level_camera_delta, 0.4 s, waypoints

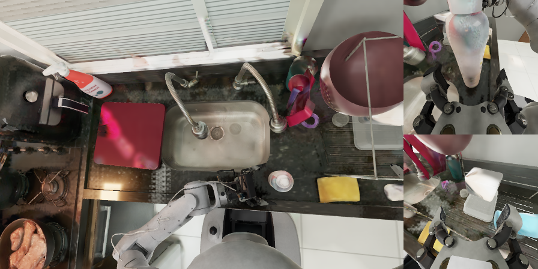R 439 703 36, -35 27 90, 94 3 35, 121. L 63 752 -50, 97 17 20, 21 0 -98, 112. Camera 879, -22 96 15, 98 22 0

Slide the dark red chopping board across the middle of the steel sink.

L338495513496482510501
